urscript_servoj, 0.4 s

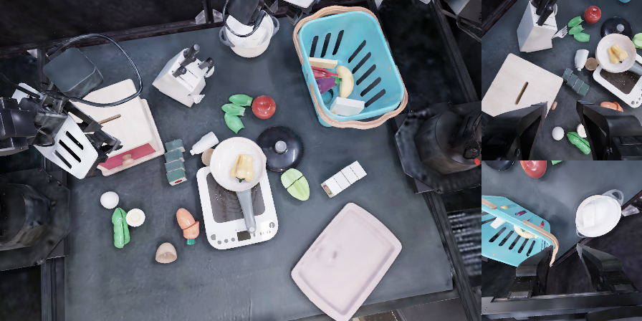R joints -40 22 -17 -7 92 -77, 302 -146 163, 1 -19 -98, 78 61 -11, 44. L joints 5 -31 34 14 65 -37, 74 205 232, 25 -35 -90, -78 -63 2, 37. Camera -124 20 702, 24 -5 -97, -17 -99 1
servoj([-0.6985, 0.3914, -0.2982, -0.1204, 1.5987, -1.3483]) # right
rq_move(65) # right
servoj([0.0946, -0.5398, 0.5972, 0.2459, 1.1316, -0.6533]) # left
rq_move(97) # left

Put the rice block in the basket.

servoj([-0.7122, 0.7973, -0.7397, -0.1655, 1.7081, -1.5409]) # right
rq_move(60) # right
rq_move(103) # left
